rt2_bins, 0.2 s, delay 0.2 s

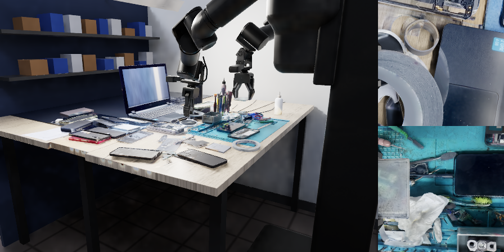R 269 -247 121, -1 0 -100, 100 -1 -1, 63. L 458 -42 62, 10 8 -99, 18 -98 -6, 31. Camera -266 1089 352, 52 -82 -26, -84 -54 0

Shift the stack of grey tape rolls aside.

0 128 128 128 128 128 128 113 128 128 125 123 128 128 206
